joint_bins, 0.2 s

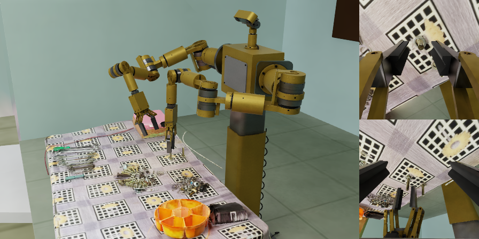R joints -23 71 54 -51 69 110 89, 432 -139 102, -28 34 -90, -77 -63 0, 89. L joints -2 108 8 -49 -96 85 -47, 373 -5 62, 2 -2 -100, -58 -82 1, 37. Camera 932 1680 867, -32 -88 -34, -94 34 0

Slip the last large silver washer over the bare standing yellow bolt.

128 128 128 128 128 128 128 255 119 121 121 109 125 135 116 106
